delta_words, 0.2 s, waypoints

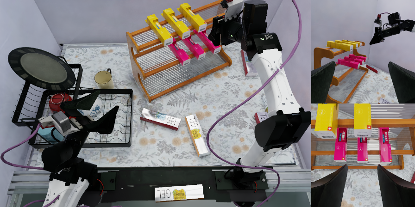R 216 597 652, -42 41 81, 89 0 46, 52. L -166 579 351, 50 -58 64, 72 -13 -68, 91. Camera 941, -2 86 50, 100 2 0

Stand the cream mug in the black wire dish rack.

R down 7 tipnear 1 open 1 L right 0
